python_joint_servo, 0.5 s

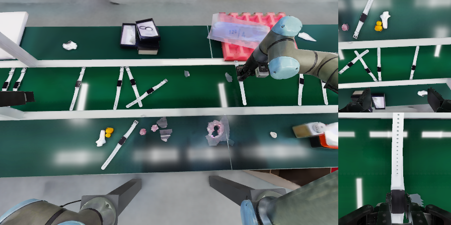R joints 82 -62 97 -125 -91 -8, 633 -335 55, 0 0 -100, 0 100 0, 23. L joints 72 -126 113 -103 -82 -14, 375 434 407, 46 1 -89, 2 100 2, 88. Camera 229 78 709, 31 -2 -95, -3 -100 2
right.servo_j([1.423, -1.085, 1.690, -2.188, -1.580, -0.132])
right.gripper.move(0.023)
left.servo_j([1.252, -2.203, 1.973, -1.804, -1.427, -0.242])
left.gripper.move(0.088)

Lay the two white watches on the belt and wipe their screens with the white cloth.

right.gripper.move(0.000)
left.servo_j([1.066, -1.980, 2.278, -2.085, -1.512, -0.150])
